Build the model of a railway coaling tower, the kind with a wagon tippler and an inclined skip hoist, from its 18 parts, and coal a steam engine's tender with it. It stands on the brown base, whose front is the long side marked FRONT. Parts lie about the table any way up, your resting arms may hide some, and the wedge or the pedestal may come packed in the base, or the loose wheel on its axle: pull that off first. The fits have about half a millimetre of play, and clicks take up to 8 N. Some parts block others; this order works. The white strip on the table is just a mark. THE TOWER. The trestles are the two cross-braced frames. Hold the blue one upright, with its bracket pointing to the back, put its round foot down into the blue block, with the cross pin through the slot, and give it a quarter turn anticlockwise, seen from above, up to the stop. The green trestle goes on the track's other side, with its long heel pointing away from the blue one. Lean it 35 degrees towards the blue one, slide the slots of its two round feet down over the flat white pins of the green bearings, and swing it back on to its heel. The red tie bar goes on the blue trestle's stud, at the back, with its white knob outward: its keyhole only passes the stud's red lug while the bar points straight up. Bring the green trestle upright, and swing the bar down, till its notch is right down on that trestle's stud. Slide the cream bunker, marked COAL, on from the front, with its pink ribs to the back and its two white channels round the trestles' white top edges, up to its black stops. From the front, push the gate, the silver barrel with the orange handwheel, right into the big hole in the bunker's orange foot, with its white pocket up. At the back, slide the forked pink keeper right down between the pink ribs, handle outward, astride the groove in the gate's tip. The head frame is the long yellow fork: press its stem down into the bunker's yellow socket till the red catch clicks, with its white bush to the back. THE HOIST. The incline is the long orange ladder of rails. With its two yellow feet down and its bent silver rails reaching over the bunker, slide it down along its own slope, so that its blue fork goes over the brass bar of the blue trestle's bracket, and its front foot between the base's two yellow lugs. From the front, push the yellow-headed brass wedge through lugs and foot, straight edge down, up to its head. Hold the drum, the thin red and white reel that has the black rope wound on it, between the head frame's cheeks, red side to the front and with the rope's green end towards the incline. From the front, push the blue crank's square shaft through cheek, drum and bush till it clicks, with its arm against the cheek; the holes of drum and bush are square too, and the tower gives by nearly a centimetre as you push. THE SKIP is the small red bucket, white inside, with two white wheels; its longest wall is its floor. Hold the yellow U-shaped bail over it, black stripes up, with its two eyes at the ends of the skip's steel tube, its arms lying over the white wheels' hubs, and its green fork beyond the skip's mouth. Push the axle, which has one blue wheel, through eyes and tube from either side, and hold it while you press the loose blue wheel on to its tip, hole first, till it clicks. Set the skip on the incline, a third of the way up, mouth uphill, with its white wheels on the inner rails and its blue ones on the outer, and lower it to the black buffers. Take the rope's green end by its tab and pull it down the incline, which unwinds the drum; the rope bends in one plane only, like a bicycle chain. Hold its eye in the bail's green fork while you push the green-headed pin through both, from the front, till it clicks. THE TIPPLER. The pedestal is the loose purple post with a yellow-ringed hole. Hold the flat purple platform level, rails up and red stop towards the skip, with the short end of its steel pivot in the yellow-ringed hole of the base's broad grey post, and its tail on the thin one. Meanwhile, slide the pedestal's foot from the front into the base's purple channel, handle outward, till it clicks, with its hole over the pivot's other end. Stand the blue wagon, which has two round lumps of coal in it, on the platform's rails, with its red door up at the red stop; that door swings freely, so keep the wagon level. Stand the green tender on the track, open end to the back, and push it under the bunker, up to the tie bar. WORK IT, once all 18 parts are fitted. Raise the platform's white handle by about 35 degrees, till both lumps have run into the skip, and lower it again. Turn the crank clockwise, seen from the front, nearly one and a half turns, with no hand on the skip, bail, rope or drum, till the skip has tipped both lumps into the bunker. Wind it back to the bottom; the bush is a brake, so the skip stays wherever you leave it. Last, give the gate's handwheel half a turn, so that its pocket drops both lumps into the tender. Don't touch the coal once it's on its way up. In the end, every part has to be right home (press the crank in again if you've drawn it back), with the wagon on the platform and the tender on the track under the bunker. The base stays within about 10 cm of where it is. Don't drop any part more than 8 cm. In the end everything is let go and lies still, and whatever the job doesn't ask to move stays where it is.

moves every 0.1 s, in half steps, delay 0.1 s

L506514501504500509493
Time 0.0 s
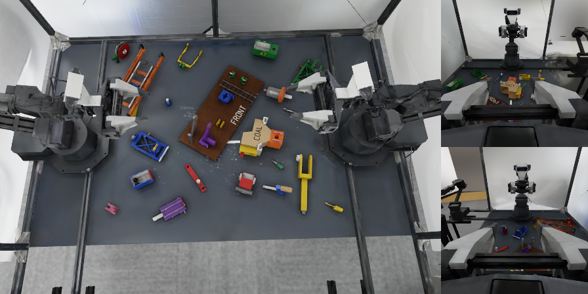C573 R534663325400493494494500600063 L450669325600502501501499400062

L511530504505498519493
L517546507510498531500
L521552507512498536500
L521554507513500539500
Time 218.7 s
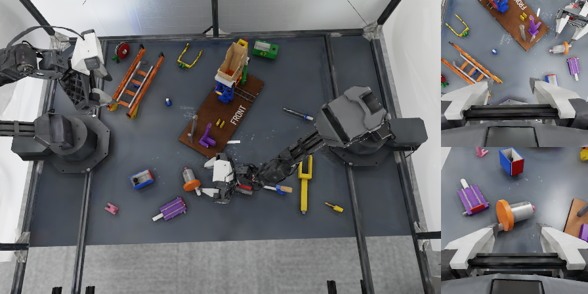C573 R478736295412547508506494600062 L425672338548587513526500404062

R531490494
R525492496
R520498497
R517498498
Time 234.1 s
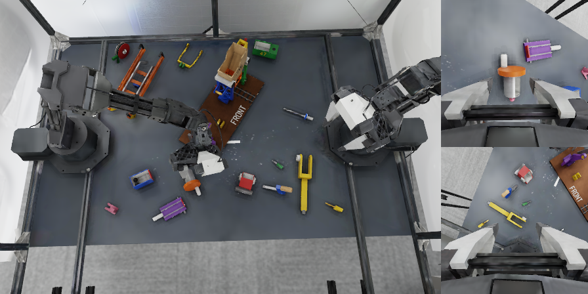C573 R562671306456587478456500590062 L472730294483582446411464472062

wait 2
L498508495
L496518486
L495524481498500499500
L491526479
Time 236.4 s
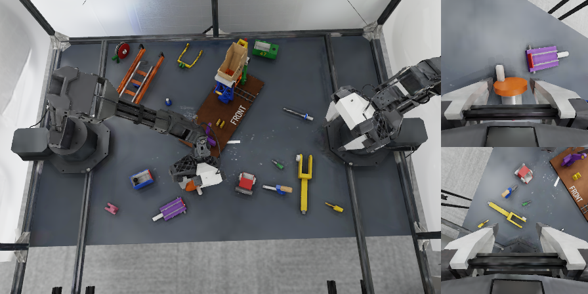C573 R562671306456587478456500590062 L471739288484582445411464472062

L499500502500500500460
L500500500500500500460
L500500500500500500460
L499500502500500500460
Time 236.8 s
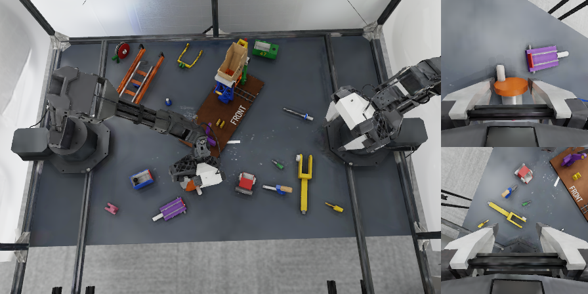C573 R562671306456587478456500590062 L471739288484582445411464472055

L500500500500500500460
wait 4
L500474500
L500450500
L500410504497496501490
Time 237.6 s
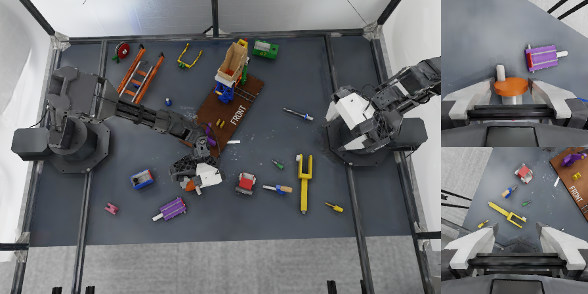C573 R562671306456587478456500590062 L469737288482582445412462473055

L503378506496492503490
L502392517491482509490
L500422530487474516490
L497444537485468519490
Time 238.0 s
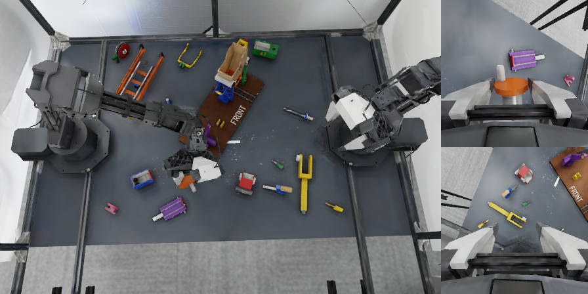C573 R562671306456587478456500590062 L467722289480578441417454468055

L494450536484466521490
L488456530483466522490
L487458527482468524490
L487458527480468523490
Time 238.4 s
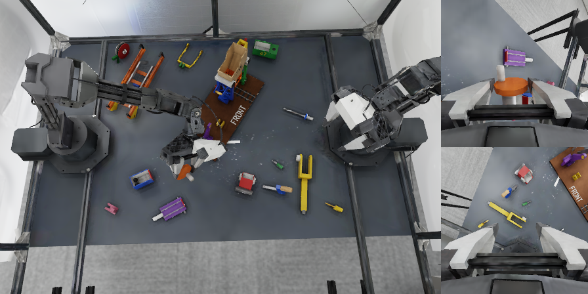C573 R562671306456587478456500590062 L465717295481569430433439458055

L488458530479468525490
L490458531477468524490
L490456531478468522490
L489454528478468522490
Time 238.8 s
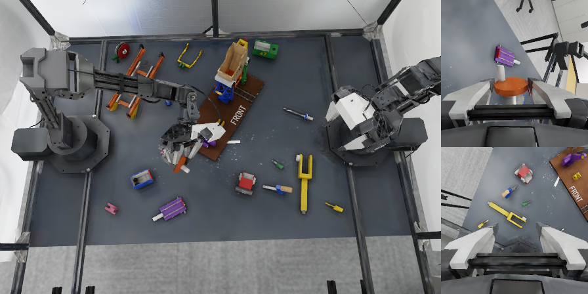C573 R562671306456587478456500590062 L462712299485557419453424455055

L491454529477468521490
L491454529474470522490
L491454532474470522490
L491452532474470522490
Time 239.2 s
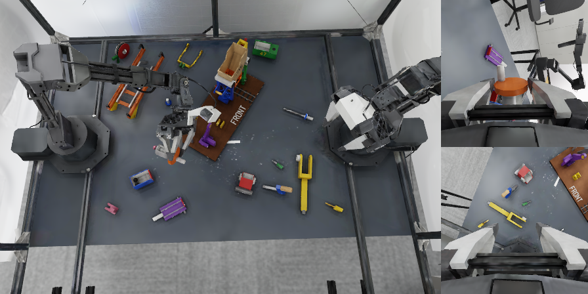C573 R562671306456587478456500590062 L460706304493543410474412460055

L493450533472470521490
L493454528475474516490
L494458527480480512490
L497472517487488507490
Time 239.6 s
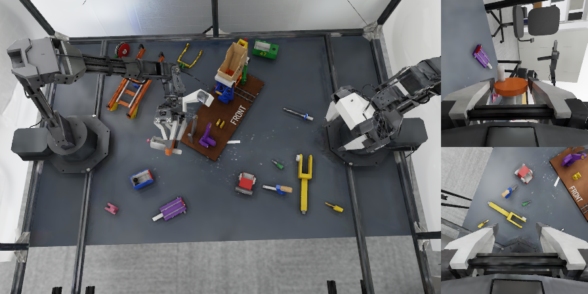C573 R562671306456587478456500590062 L458699309503530405491405470055

L498482508493494501490
L501488503
L501488503
L501488503
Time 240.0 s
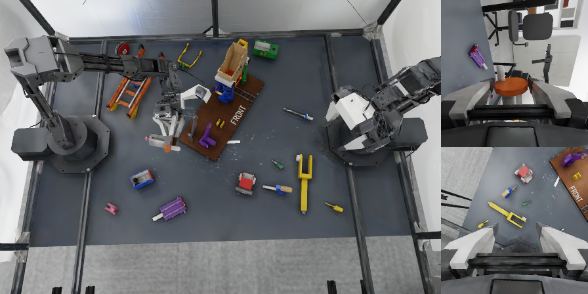C573 R562671306456587478456500590062 L458698310504528404493404472055

L501488503
L501492503
L501496503
hold
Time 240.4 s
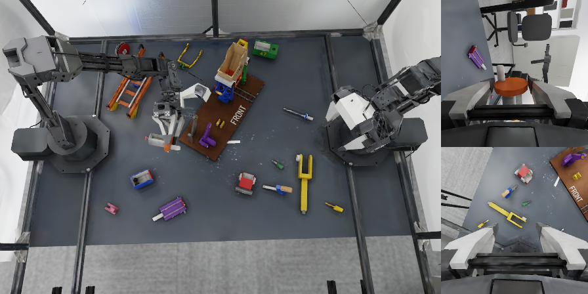C573 R562671306456587478456500590062 L458697310505527404492404473055

hold
hold
R477500485495498504500
R454498467491494511500
R438496456489492515500
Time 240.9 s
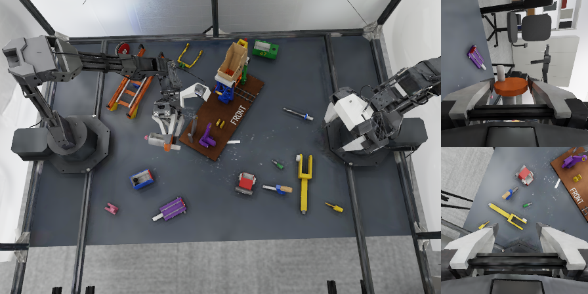C573 R558671304454585475454501589062 L458697310505527404492404473055

R431494455488492516500
R430494454488494518500
R452490471490496513500
R448488473489498515500
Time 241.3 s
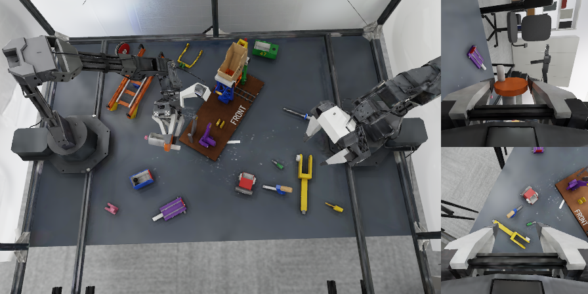C573 R548673296449580468450503587062 L458697310505527404492404473055

R438486468488498518500
R425484462486498522500
R447484475488498516500
R445484479490500517500
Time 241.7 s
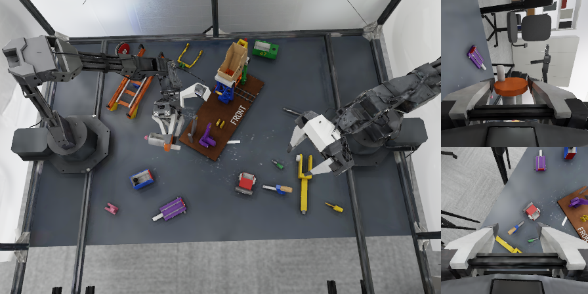C573 R538673290444574462448504585062 L458697310505527404492404473055

R434484475488502521500
R423484470486502524500
R445482483490502517500
R442482488492504518500
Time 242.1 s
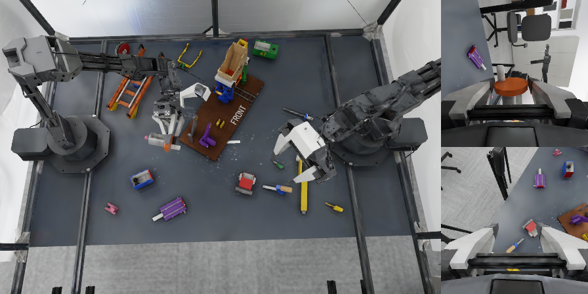C573 R527674285437566459448504585062 L458697310505527404492404473055

R430484486490504522500
R418484482489506528500
R415484489489510528500
R414486493491512529500
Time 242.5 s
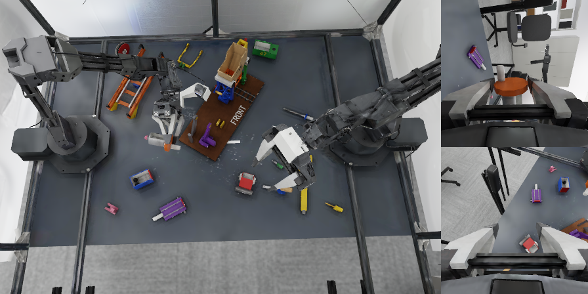C573 R517676282431558458450502586062 L458697310505527404492404473055

R418486500491512529500
R418488507492514530500
R416492515492518530500
R425488515495516529500
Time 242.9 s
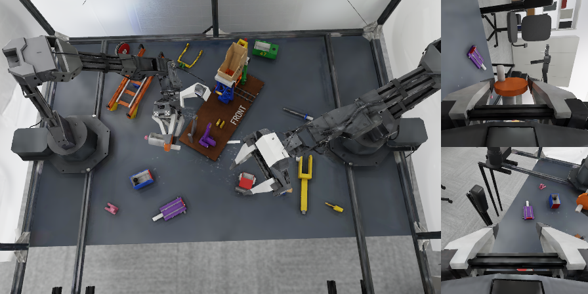C573 R501679282419545462457499590062 L458697310505527404492404473055

R437486518496510528500
R454482518499514522500
R446488527501522523500
R445490529497526521500
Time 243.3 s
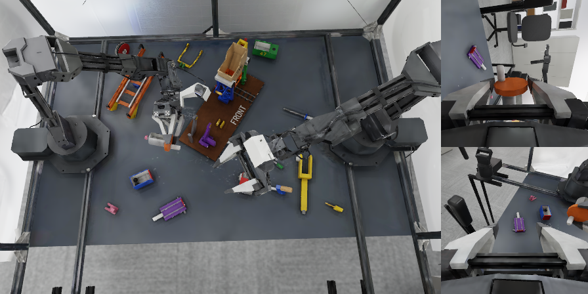C573 R492682284413536466461492592062 L458697310505527404492404473055

R439498539495530525500
R438504545498530529500
R453496535501522523500
R457494545504524525500
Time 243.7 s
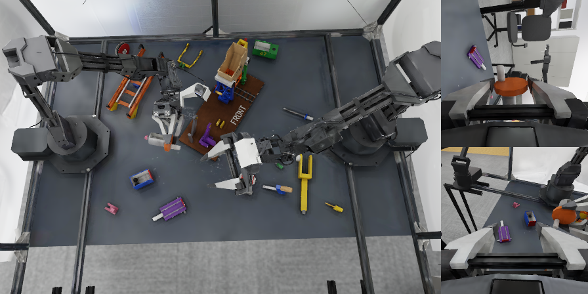C573 R482688289405526481478488597062 L458697310505527404492404473055

R455500555508528527500
R465492547508522523500
R470494554510524524500
R472496558511526525500
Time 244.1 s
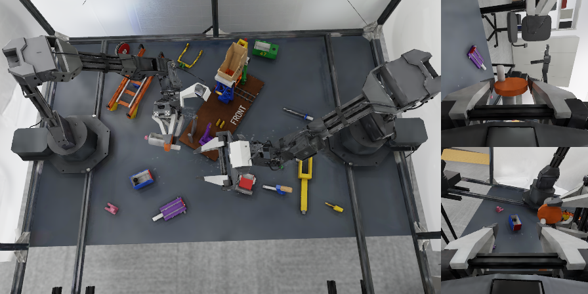C573 R476693297402517495492481598062 L458697310505527404492404473055

R478492547509522521500
R484490546510520519500
R487486543511520518500
R489488544511520518500
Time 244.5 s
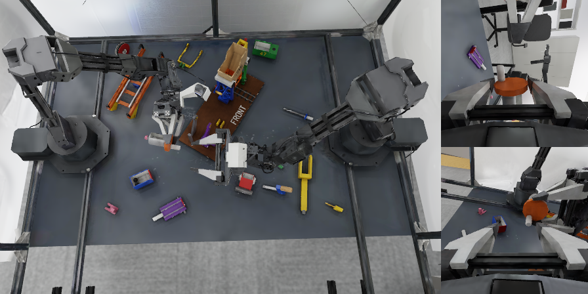C573 R473698304401509509506473596062 L458697310505527404492404473055

R491484536509516517500
R486478529505510512500
R482472520503506511500
R480468519501506510500
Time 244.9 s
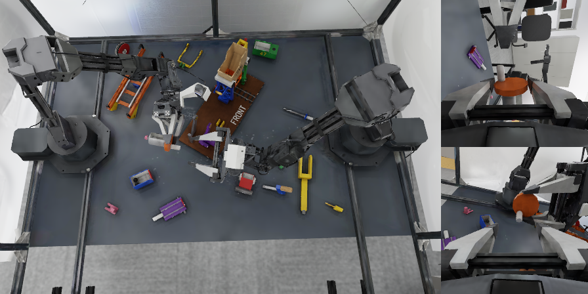C573 R472700308401504516513469594062 L458697310505527404492404473055

R482470515502504508500
R482466515501504510500
R481468517500504509500
R483466514501504510500
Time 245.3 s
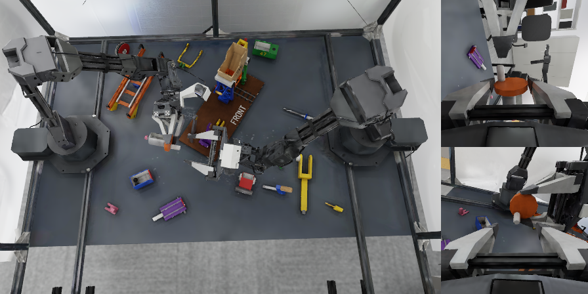C573 R469701310402503517516469594062 L458697310505527404492404473055

R490466510501502507500
R495466509501502507500
R496464507501500507500
R496464507501500507500
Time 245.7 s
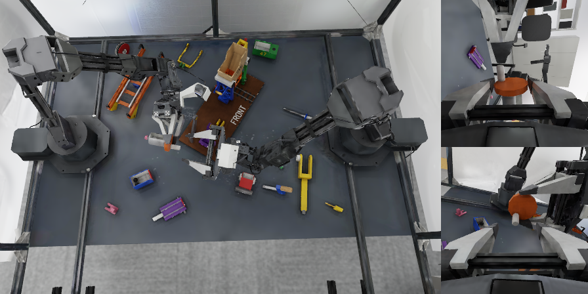C573 R468701310402503518516468593062 L458697310505527404492404473055

R496464507499500506500
R497468505499502506500
R500470504499502506500
R502478501
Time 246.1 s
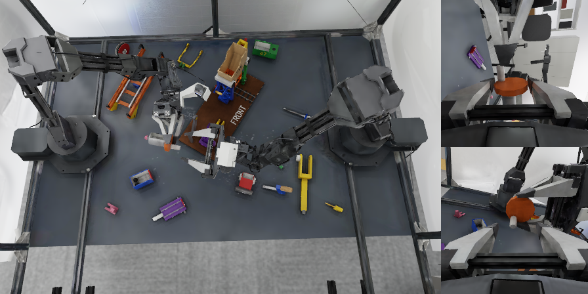C573 R468699311402501519517468593062 L458697310505527404492404473055

R502486501
R500494500
hold
hold
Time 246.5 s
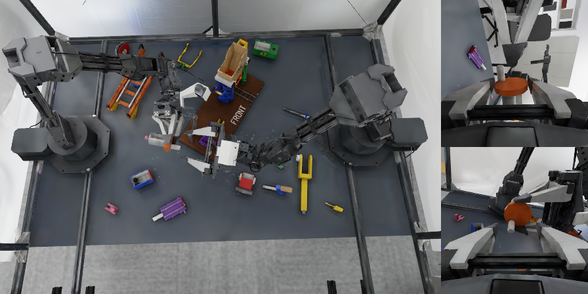C573 R468697311402500519518469593062 L458697310505527404492404473055

hold
R494500499
R489498503
R486502504502500501500
R483504506
R481510505
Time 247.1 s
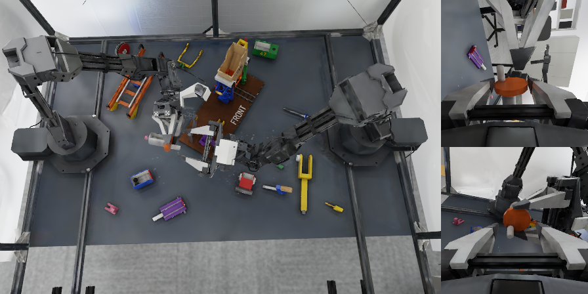C573 R466694311402497519519469593062 L458697310505527404492404473055

R486518504
R492524502
R496524500
R496524503
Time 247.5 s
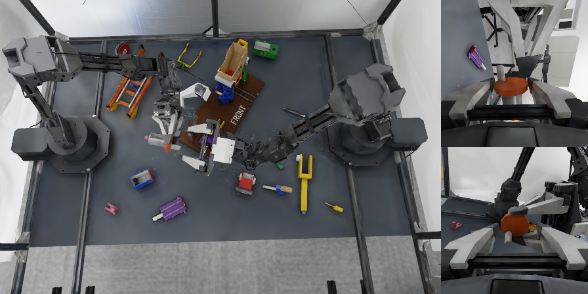C573 R464693312402497519519469593062 L458697310505527404492404473055

R496524503
R497524501
R497518501
R498510499
R500506500
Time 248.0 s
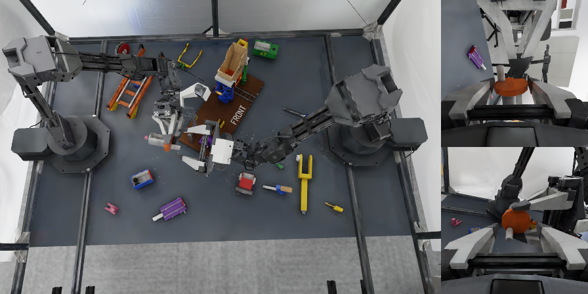C573 R464696312402499519518468593062 L458697310505527404492404473055

hold
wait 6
R492500502
R484500505
R479500504
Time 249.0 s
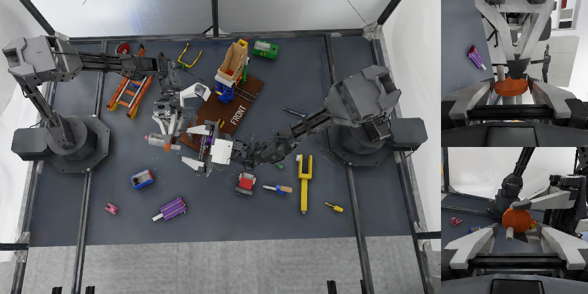C573 R463696312402499519518468593062 L458697310505527404492404473055

R479498504
R486498501
R486496501
R484496500
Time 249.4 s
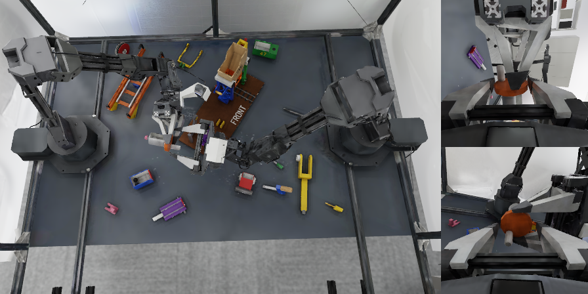C573 R460696313402499519518468593062 L458697310505527404492404473055

R488496500
R490496501
R490498501
R494498499
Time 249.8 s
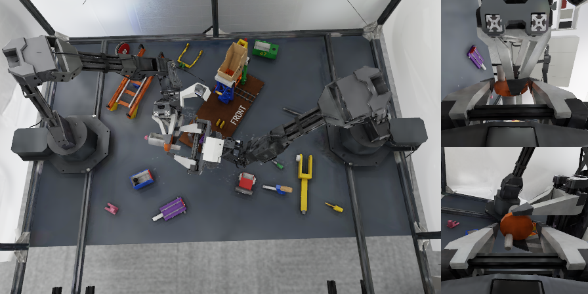C573 R458696313402499519518468593062 L458697310505527404492404473055

R497496498
hold
R498494499
hold
R500498500501498503460
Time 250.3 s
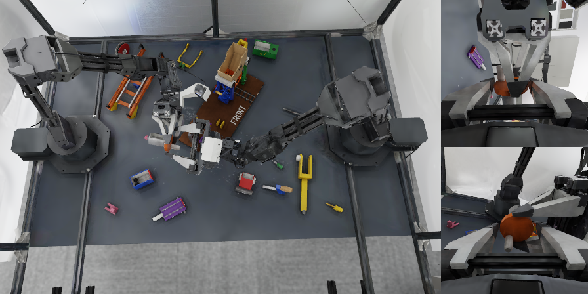C573 R457696313402499519518468593062 L458697310505527404492404473055

R499498497501498503460
R500498500499500502460
R501498503500500500460
R500498500500500500460
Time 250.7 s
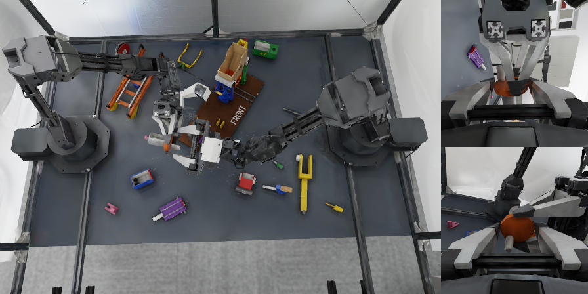C573 R457696313402499518518468593055 L458697310505527404492404473055

hold
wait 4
L500500500500500500514
L501500498500500500508
L500500500500500500506
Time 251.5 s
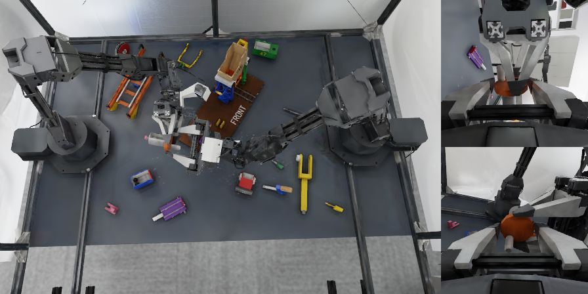C573 R457696313402499518518468593055 L458697310505527404492404473061

hold
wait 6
R500500500 L499496513
L500494525
L502486549504500497500
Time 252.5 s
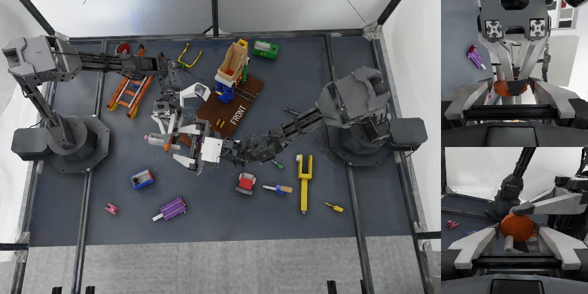C573 R457696313402499519518468593055 L458696311505527404492404473061

L506482572507500495500
L517484569518502485500
L525488558524504477500
L529490546529508473500
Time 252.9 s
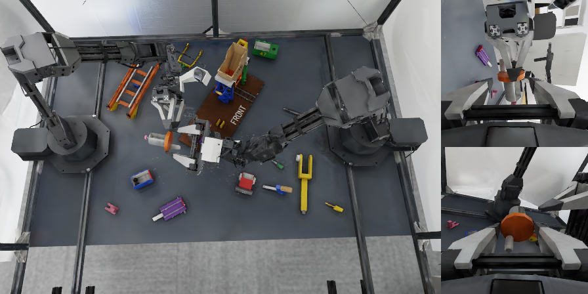C573 R457696313402499518518468593055 L460693322506535406484408465061

L533486544531508469500
L535480545534506468500
L535478547535506467500
L534474549535506467500
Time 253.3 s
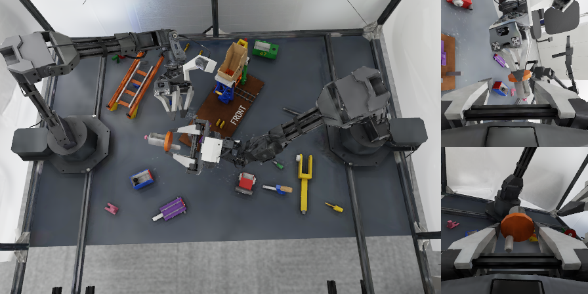C573 R457696313402499518518468593055 L464692328508548413469418452061

L533468551536506468500
R514476496502502501490 L534466554535504469500
R527450488503502504490 L534462554536504468500
R539430483502502505490 L531464547532504472500
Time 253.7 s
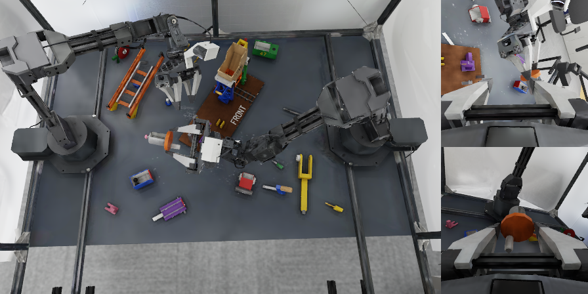C573 R458694314402498520520467592055 L470687336515565425451439437061

R550422473500502504490 L527464542527504476500
R552422472501502503490 L523468540526502478500
R539448476 L517476528518500485500
R540454481 L516474529518500485500
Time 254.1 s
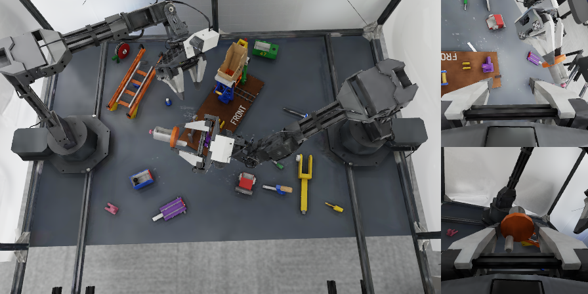C573 R465680311403495522523466591055 L473682342521572434444454431061

R548454483500500500490 L518468533521502482500
R557440479 L521462539523502479500
R543456481 L516470529518500485500
R546462482500498500490 L516468529518500485500
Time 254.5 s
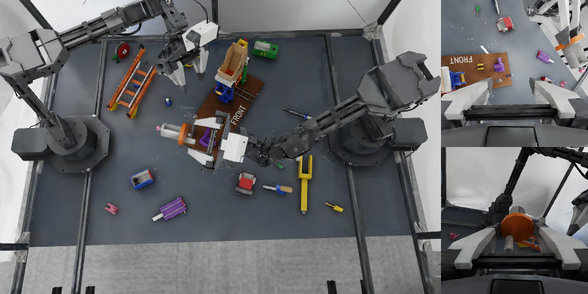C573 R472671309403494523524466591055 L476678346526577441439466429061

R554462485 L516464532521500482500
R566452484 L519458536525502480500
R548466483501498498490 L514466528518500485500
R549472486 L514464528519500483500
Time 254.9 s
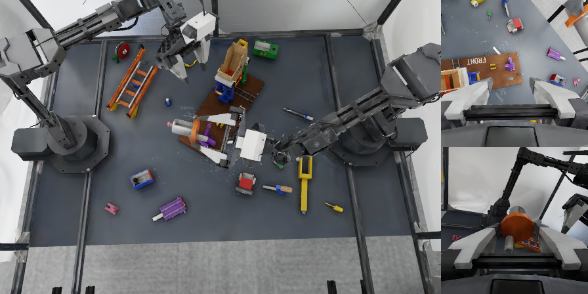C573 R481662308403493524525466591055 L478673350531580449435479427061

R558474491499500497490 L515460534521500482500
R568464492 L518452538525500480500
R549478491 L512462532518498485500
R549484498500498500490 L511460529519498486500
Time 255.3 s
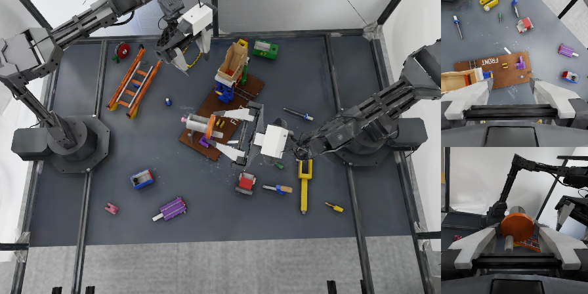C573 R491655308403493525526467591055 L480668354537583458432493427061

R559482505501500503490 L513454535523498483500
R569472511502502505490 L513446537525500480500
R549484502 L511458529519500483500
R544488511502504508490 L508456530520498484500
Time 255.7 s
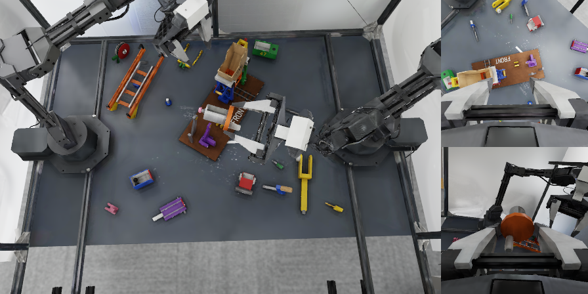C573 R500649311404489527529468590055 L481663358542584466431505427061

R549484518504506514490 L510450535523498483500
R554478523505508519490 L509440537527498481500
R555470524505506528490 L511430543532498476500
R555468524504506534490 L510420547537498475500
